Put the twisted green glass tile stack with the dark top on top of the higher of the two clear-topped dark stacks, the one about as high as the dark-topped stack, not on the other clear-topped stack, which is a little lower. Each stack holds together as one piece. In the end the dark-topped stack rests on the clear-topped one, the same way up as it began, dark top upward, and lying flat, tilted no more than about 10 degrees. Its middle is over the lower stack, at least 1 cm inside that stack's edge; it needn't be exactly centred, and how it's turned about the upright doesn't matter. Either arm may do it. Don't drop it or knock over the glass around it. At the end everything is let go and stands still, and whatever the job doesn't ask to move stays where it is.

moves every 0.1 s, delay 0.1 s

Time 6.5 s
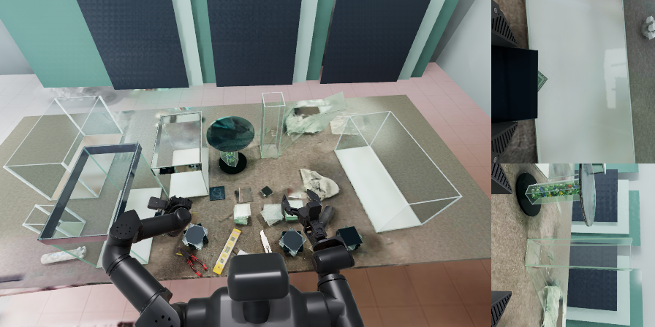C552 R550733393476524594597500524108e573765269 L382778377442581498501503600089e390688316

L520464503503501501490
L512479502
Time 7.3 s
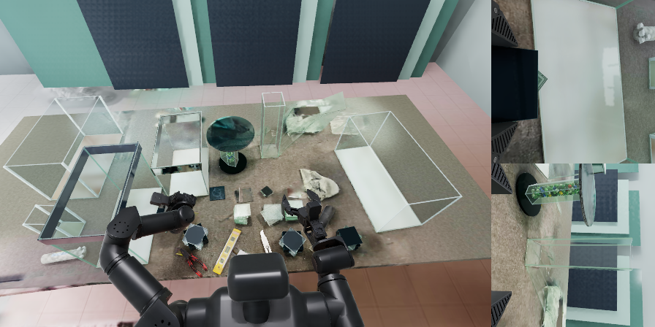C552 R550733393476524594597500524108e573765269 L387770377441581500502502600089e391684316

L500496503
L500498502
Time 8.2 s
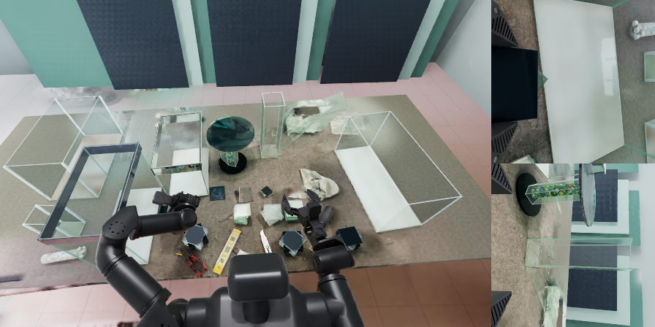C552 R550733393476524594597500524108e573765269 L397763374442581506509499600089e393677315

L520493490499506500490
L520498490500505500490
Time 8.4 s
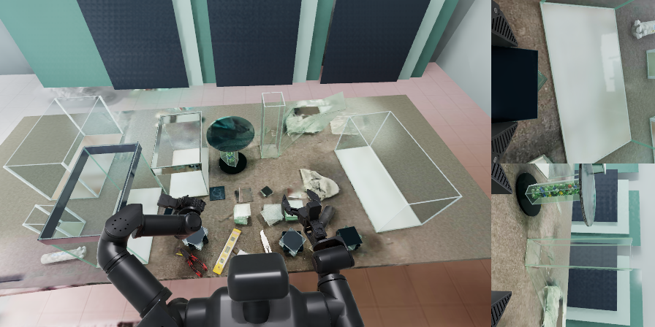C552 R550733393476524594597500524108e573765269 L402760372442581509515500599089e395674316

L526501485500505500490
L535502481499508500490
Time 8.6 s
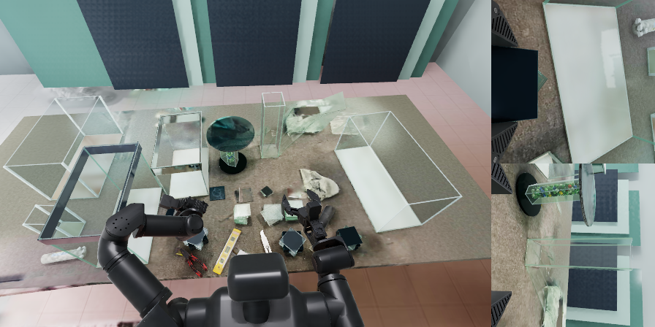C552 R550733393476524594597500524108e573765269 L407760370442581511517499598089e397673318

L521502487498505500490
L520506487498505500490e515497510
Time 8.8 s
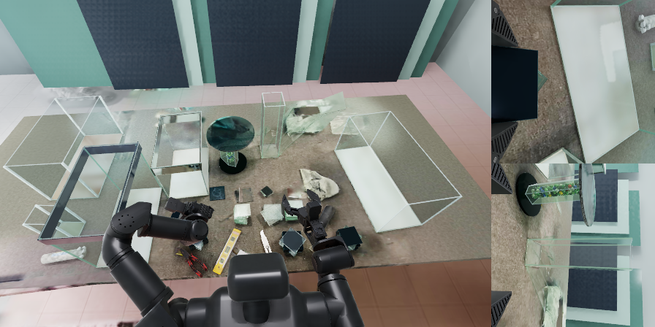C552 R550733393476524594597500524108e573765269 L412760367443581513522499598089e399672320

L522509486499505500490e519499513
L526509486499506500490
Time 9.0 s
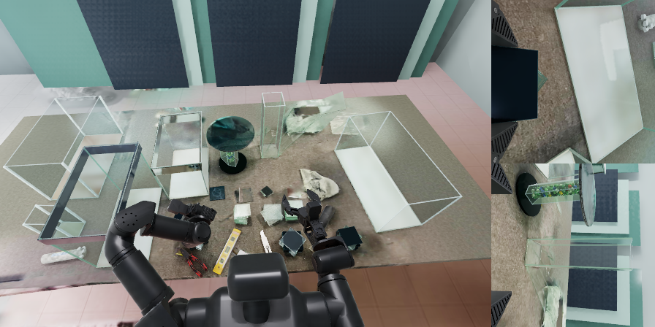C552 R550733393476524594597500524108e573765269 L417761365443581515525499597089e402672322

L520508488499504500490
L513507490499503500490
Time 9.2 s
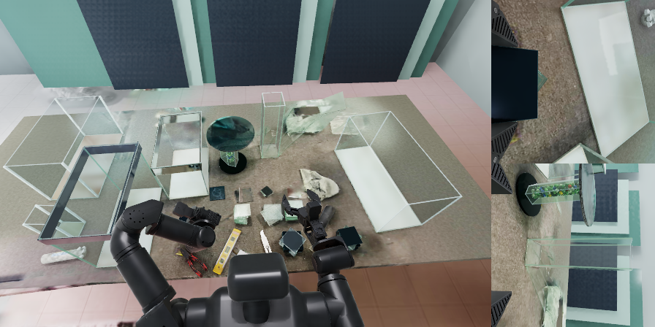C552 R550733393476524594597500524108e573765269 L421762363444581517528499596089e405672324

L508509493
L505511494
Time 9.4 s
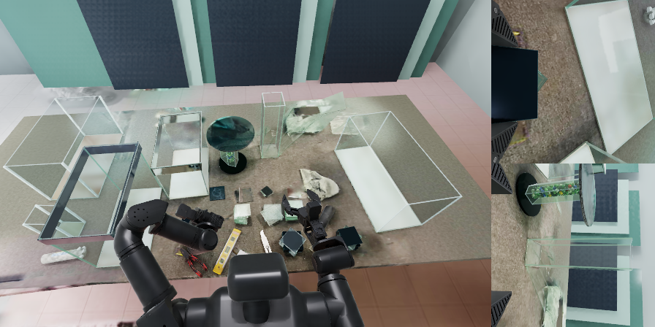C552 R550733393476524594597500524108e573765269 L422763362444581518529499596089e407673325

L505511495
L504509496499501500490
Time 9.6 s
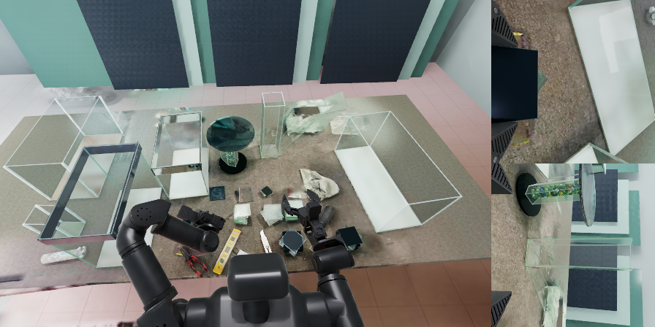C552 R550733393476524594597500524108e573765269 L424765361444581517529499596089e408674327

L504508497
L503508496
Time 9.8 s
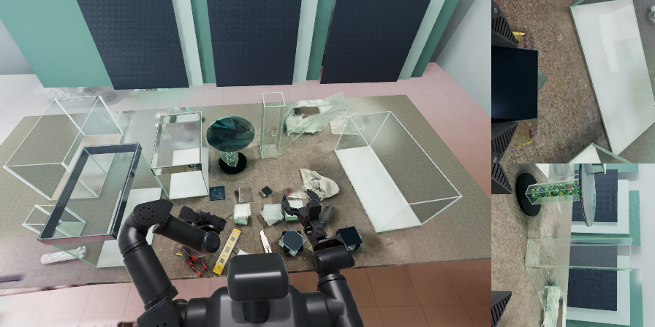C552 R550733393476524594597500524108e573765269 L424766361444581518529499596089e409675327

L502509497
L499509497
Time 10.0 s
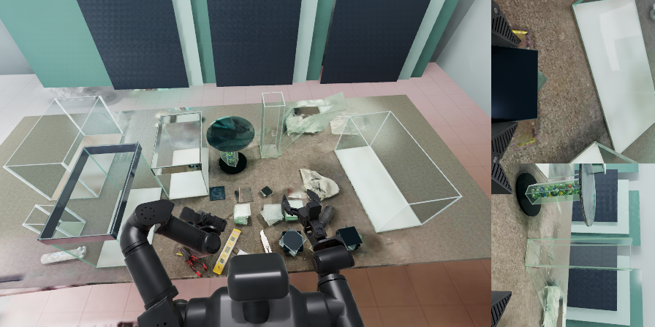C552 R550733393476524594597500524108e573765269 L426767362445581519530499595089e409677328

L497507496
L497505495
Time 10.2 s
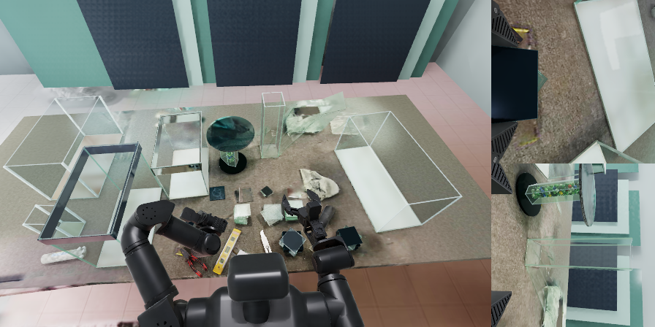C552 R550733393476524594597500524108e573765269 L426768362445581519530499595089e409678328

L497503496
L497503496
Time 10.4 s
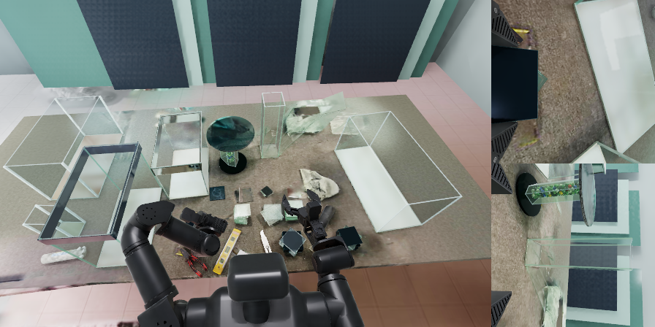C552 R550733393476524594597500524108e573765269 L426768362445581519530499595089e409679328

L497503496
L498503497
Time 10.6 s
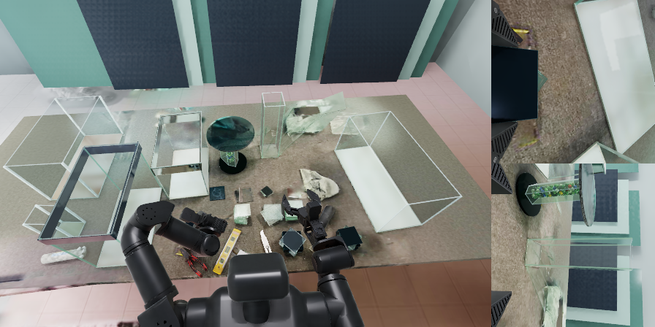C552 R550733393476524594597500524108e573765269 L426769361444581518530499595089e409679328

L499502498
L499502498
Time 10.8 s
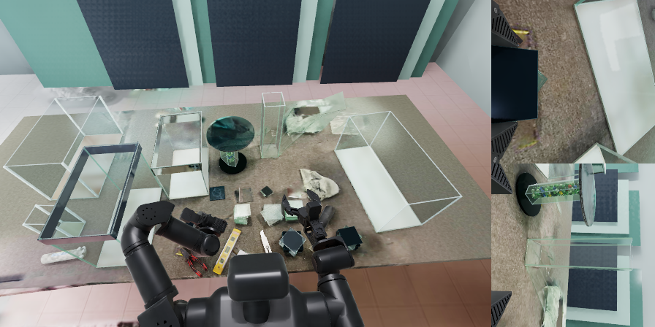C552 R550733393476524594597500524108e573765269 L425769361444581518530499595089e409679328

L499502498
L499502498
L499501498
L499501498
L499501499
L499501499
L500501499500500501519
L499501499500500501519
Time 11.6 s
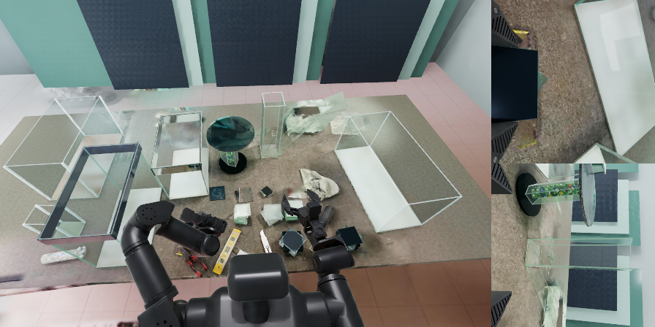C552 R550733393476524594597500524108e573765269 L425769361444581518530499595090e409679328

L499501498500500500517
L501500499500500500510
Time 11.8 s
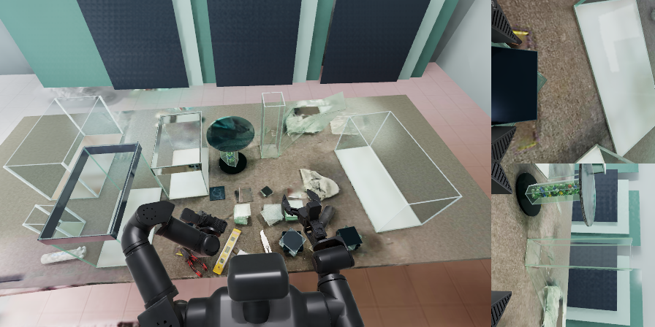C552 R550733393476524594597500524108e573765269 L425769361444581518530500595105e409679328

hold
hold
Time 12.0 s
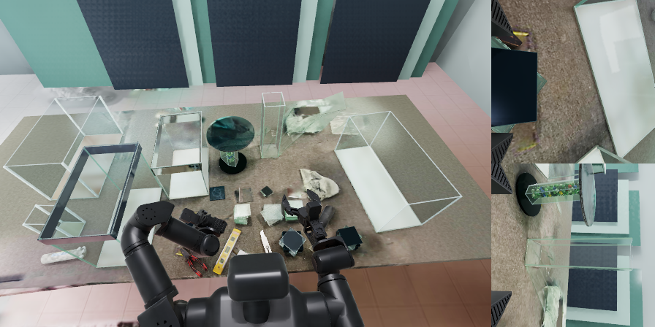C552 R550733393476524594597500524108e573765269 L425769361444581517530500595108e409679328

hold
hold
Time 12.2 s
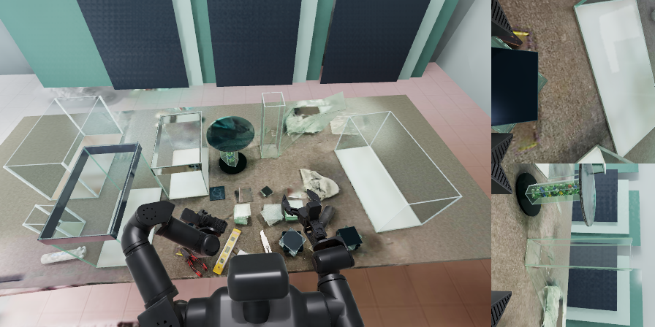C552 R550733393476524594597500524108e573765269 L425769361444581517530500595108e409679328

L503491499
L506483498
L513469498
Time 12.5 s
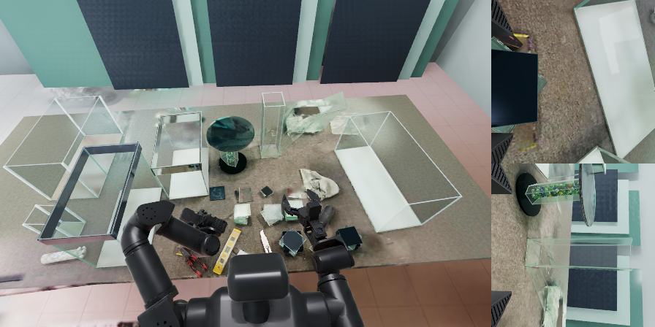C552 R550733393476524594597500524108e573765269 L426766360444581517529501596108e410676328

L516460496
L516462499
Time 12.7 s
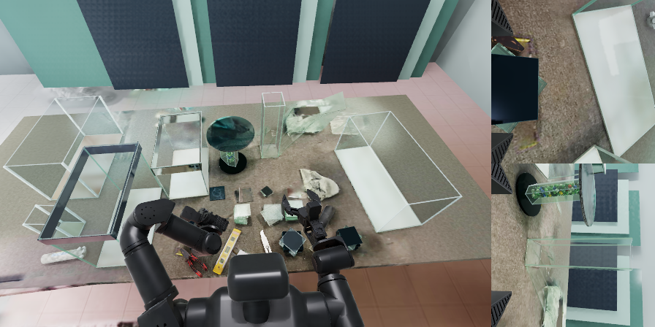C552 R550733393476524594597500524108e573765269 L429759359444581516529501596108e412670327

L512470500
L506485500
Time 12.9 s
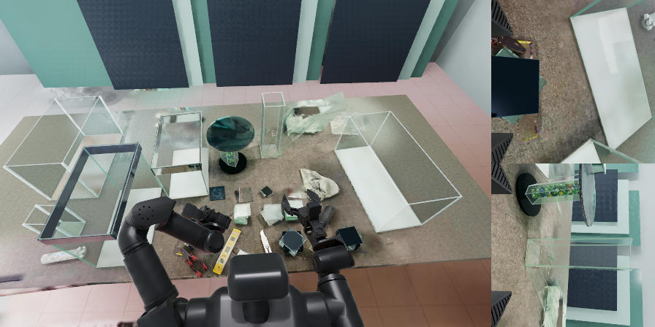C552 R550733393476524594597500524108e573765269 L431753358444581517529501596108e413665326

L503494501
hold
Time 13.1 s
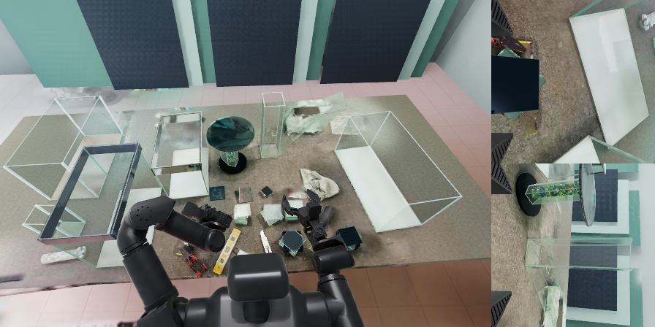C552 R550733393476524594597500524108e573765269 L432752359444581518529500596108e414664325

hold
hold
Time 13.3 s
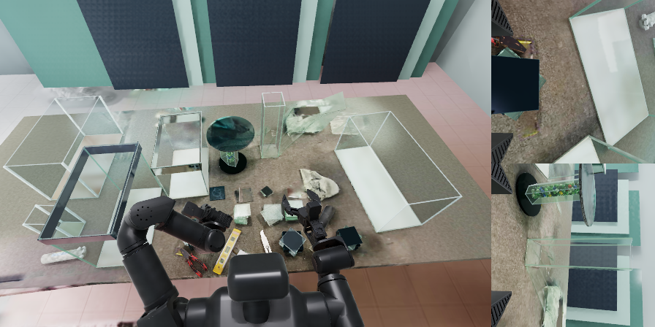C552 R550733393476524594597500524108e573765269 L432752359444581518530500596108e414664325

hold
hold
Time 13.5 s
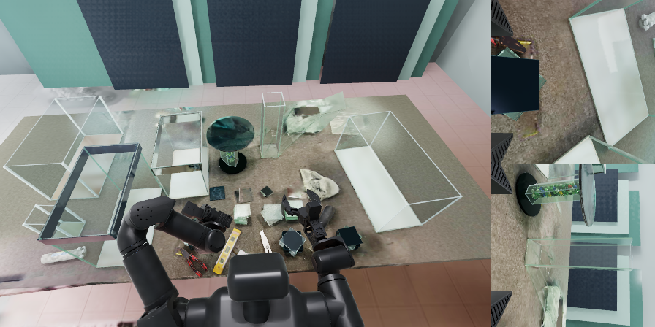C552 R550733393476524594597500524108e573765269 L432752359444581518530500596108e414664325

hold
hold
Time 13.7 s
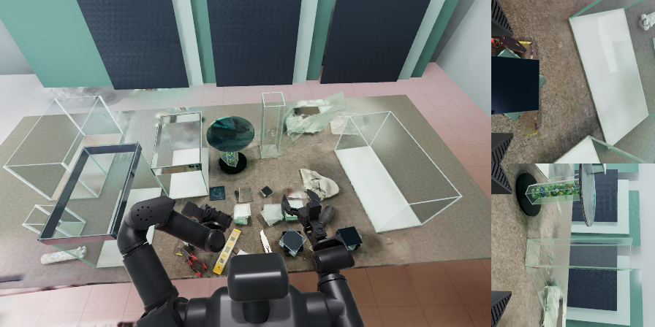C552 R550733393476524594597500524108e573765269 L432752359444581518530500595108e414664325

hold
hold
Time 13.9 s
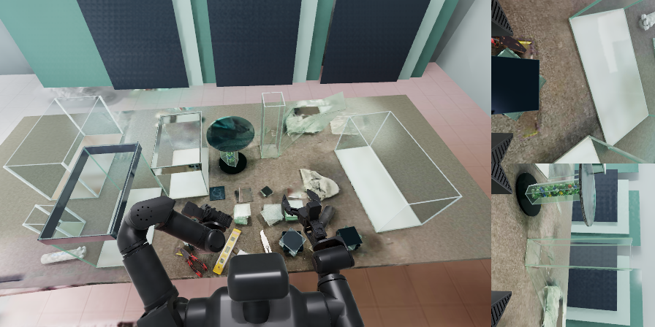C552 R550733393476524594597500524108e573765269 L432752359444581518530500595108e414664325

hold
hold
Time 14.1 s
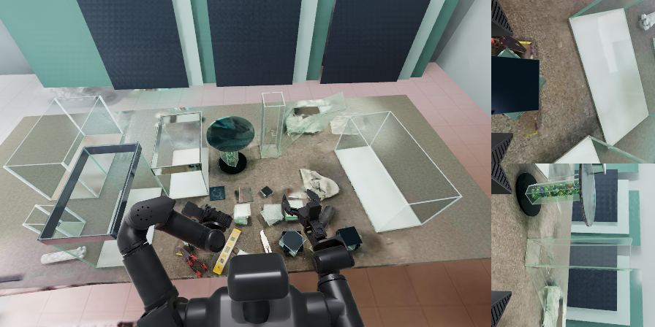C552 R550733393476524594597500524108e573765269 L432752359444581518530500595108e414664325

hold
hold
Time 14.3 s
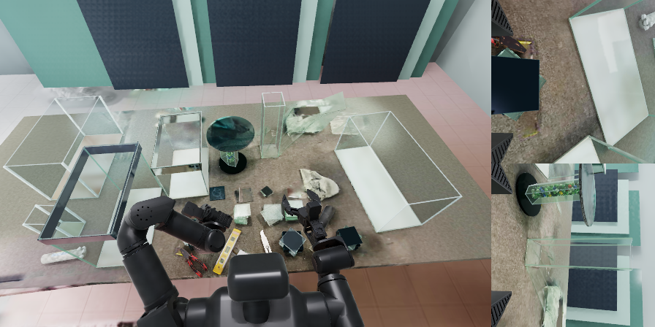C552 R550733393476524594597500524108e573765269 L432752359444581518530500595108e414664325

done
